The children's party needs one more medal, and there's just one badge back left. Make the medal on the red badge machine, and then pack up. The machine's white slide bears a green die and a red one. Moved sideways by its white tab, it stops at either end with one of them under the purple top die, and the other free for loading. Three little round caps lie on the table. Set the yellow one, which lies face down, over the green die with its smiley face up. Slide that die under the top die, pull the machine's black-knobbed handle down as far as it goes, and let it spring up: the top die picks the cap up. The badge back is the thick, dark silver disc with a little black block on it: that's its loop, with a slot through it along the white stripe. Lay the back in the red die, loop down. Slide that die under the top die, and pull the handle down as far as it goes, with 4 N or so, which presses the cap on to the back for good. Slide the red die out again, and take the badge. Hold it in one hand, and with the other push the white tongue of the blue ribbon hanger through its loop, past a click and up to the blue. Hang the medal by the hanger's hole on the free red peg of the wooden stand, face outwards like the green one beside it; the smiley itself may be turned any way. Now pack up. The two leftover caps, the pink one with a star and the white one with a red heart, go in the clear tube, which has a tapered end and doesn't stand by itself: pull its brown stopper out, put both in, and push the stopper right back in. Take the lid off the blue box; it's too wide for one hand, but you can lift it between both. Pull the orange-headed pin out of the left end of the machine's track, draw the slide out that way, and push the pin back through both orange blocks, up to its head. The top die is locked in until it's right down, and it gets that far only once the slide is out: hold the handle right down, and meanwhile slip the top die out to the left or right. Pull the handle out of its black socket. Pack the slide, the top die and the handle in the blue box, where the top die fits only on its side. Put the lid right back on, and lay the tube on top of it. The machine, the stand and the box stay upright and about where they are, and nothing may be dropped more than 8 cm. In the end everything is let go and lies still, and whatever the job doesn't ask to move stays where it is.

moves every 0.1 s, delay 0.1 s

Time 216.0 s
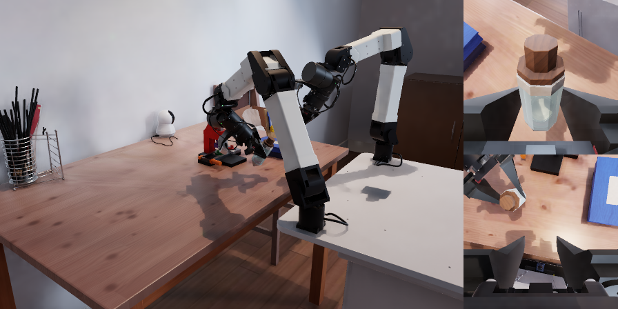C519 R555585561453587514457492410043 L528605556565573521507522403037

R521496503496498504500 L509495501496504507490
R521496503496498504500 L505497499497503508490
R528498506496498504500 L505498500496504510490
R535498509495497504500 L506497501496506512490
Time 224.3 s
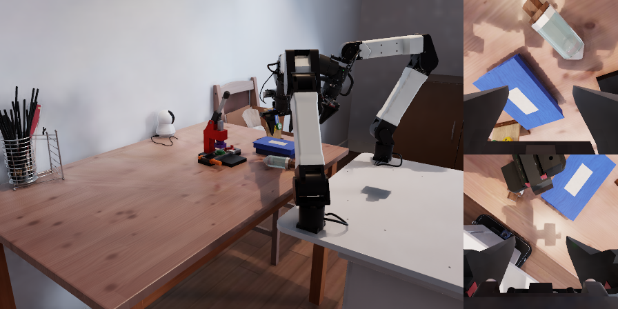C519 R576585590468595502506504400069 L543596585500597523406508467069

R492499522498477492500 L498501511506522498500
R492500522496477494500 L497502511508522498500
R492501522495477495500 L496503511508522498500
R492503522494476498500 L495502511509522499500
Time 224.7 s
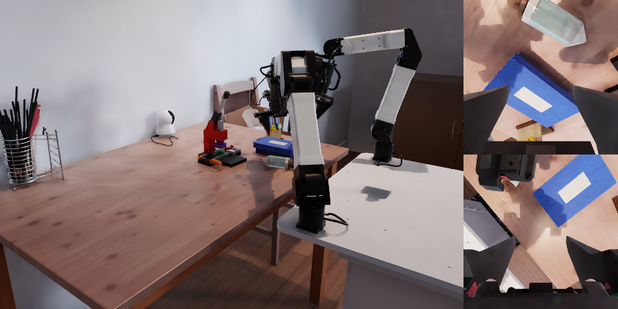C519 R571585602479597492535500406069 L541598588509596528401511495069

R491505522493477500500 L495501511509522500500
R490508522492477502500 L495503510510522500500
R489510521491478504500 L495503510510522500500
R489514520490478507500 L494503509511522500500
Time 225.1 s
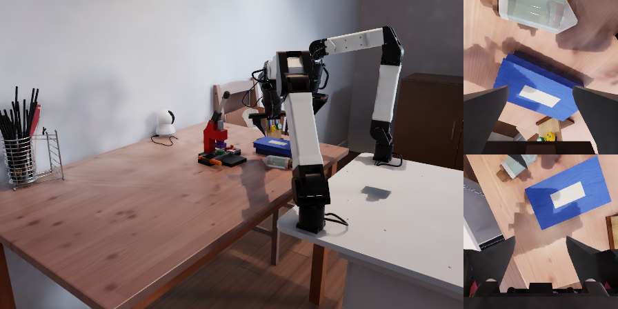C519 R568587611481596481556495417069 L539599591516593533402510518069

R489517520490479509500 L493502509512522500500
R488521519491481511500 L493502508512521500500
R486523519492483513500 L493501508512520501500
R490515511494488510500 L496499507509514500500
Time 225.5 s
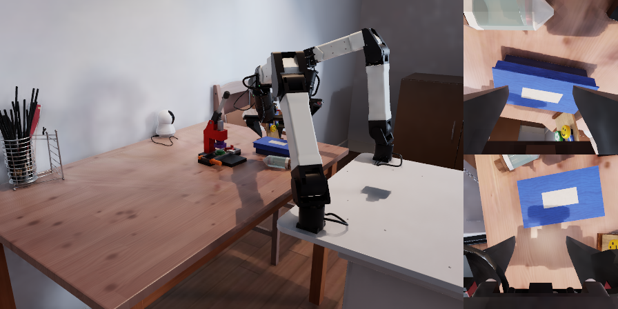C519 R563596621477591465576495435069 L535602593524589539411505545069

R492515506496492508500 L499504506507510500500
R493517503496494507500 L500508505506508499500
R494520503495495506500 L499510504505507499500
R496513501496497504500 L500505504505505499500
